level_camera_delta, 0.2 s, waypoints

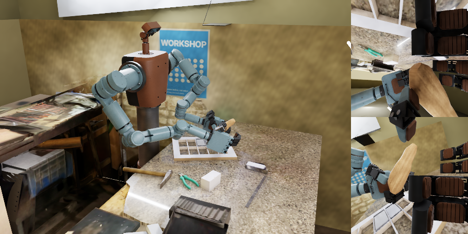R 289 648 1556, 18 -15 97, -66 -75 1, 66, tips -75 -66 114, -90 -144 119, -66 -155 116, -14 -82 62, 5 -92 53. L 254 690 1659, -17 15 -97, 84 54 -6, 47, tips -70 74 107, -83 141 115, -52 134 110, -12 83 62, 8 92 53. Base. Camera 843, 0 34 94, 100 0 0

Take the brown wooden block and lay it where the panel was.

R501500500500500500502t501500500i501502500m501502500r500500500l500500500 L494501491500500500479t500500500i500501500r500500499l500500500 B500500500
